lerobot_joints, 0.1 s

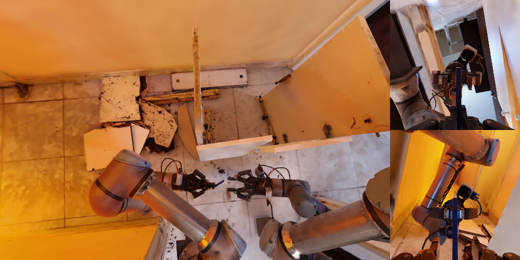R joints 50 -54 156 -124 -33 4, 285 25 291, 14 96 -22, 96 -8 28, 45. L joints -43 -176 -111 -272 302 27, 288 107 305, -16 -94 29, 96 -8 27, 7. Camera 406 214 1241, 14 -6 -99, -9 -99 5
{"right_j1.pos": 49.9, "right_j2.pos": -53.9, "right_j3.pos": 155.7, "right_j4.pos": -124.5, "right_j5.pos": -33.4, "right_j6.pos": 3.7, "right_grip.pos": 51, "left_j1.pos": -43.1, "left_j2.pos": -176.1, "left_j3.pos": -111.1, "left_j4.pos": -271.8, "left_j5.pos": 302.0, "left_j6.pos": 27.3, "left_grip.pos": 8}

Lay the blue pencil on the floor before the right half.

{"right_j1.pos": 52.0, "right_j2.pos": -53.0, "right_j3.pos": 155.8, "right_j4.pos": -126.7, "right_j5.pos": -31.8, "right_j6.pos": 5.3, "right_grip.pos": 52, "left_j1.pos": -43.4, "left_j2.pos": -176.1, "left_j3.pos": -111.6, "left_j4.pos": -271.4, "left_j5.pos": 302.5, "left_j6.pos": 27.5, "left_grip.pos": 0}
